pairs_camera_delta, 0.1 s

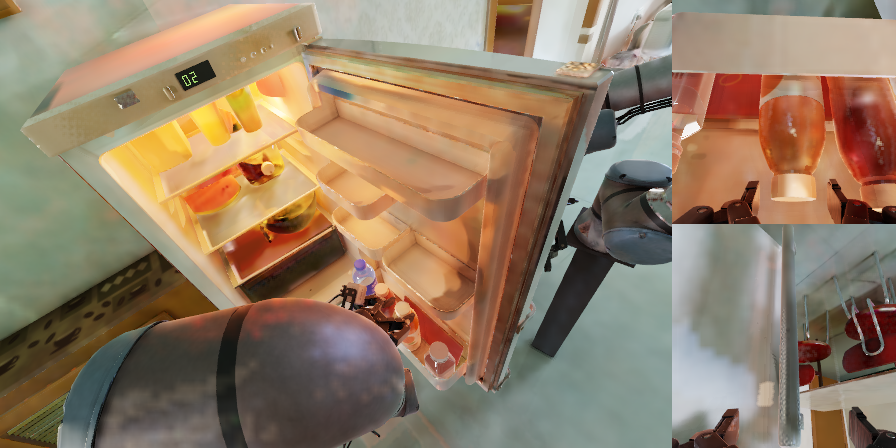R 368 92 604, -11 97 -21, 93 3 -37, 88. L 157 206 734, 80 -15 59, -58 -45 68, 57. Camera 808, -25 -69 -68

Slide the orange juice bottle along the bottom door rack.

R: position x=+0 y=+0 z=+0 rotation rx=+0.1 ry=+0.0 rz=+0.0 grip=-1 | L: position x=+1 y=+0 z=+3 grip=-40
